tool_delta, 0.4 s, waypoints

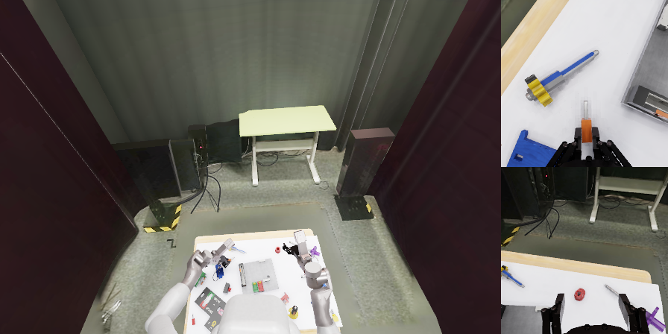R 177 1106 536, -20 56 80, 97 2 23, 70. L -183 1359 555, 40 87 30, 60 -1 -80, 13. Camera 1386, -2 71 71, 100 3 0

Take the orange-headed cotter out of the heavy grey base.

L500500501501501500511
